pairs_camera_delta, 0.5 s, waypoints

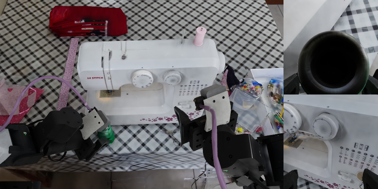R 116 27 530, -36 -58 73, 92 -34 19, 68. L -123 116 686, 56 2 83, 58 71 -40, 63. Camera 712, 1 -51 -86

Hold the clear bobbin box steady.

R: position x=+68 y=+47 z=+37 rotation rx=-16.4 ry=+8.5 rz=-18.9 grip=+1 | L: position x=+12 y=-45 z=-78 rotation rx=+1.2 ry=+3.2 rz=-0.6 grip=-6
